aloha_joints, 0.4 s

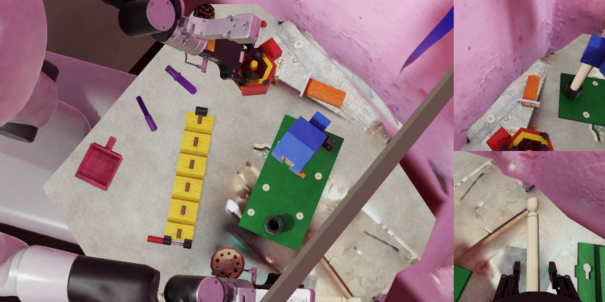R joints 21 14 -11 -80 12 52 4, 591 -206 19, 69 15 -70, 22 -98 1, 41. L joints 11 16 22 -126 -49 50 59, 390 186 78, 72 10 -69, 13 -99 -2, 33. Camera 459 -202 1343, -5 17 -98, 96 29 0
[0.191, 0.278, 0.386, -2.200, -0.850, 0.871, 1.022, 0.48, 0.361, 0.246, -0.196, -1.396, 0.217, 0.899, 0.078, 0.58]

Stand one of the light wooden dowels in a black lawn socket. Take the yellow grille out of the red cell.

[0.189, 0.277, 0.392, -2.197, -0.843, 0.871, 1.026, 0.00, 0.362, 0.241, -0.197, -1.395, 0.214, 0.899, 0.076, 0.00]
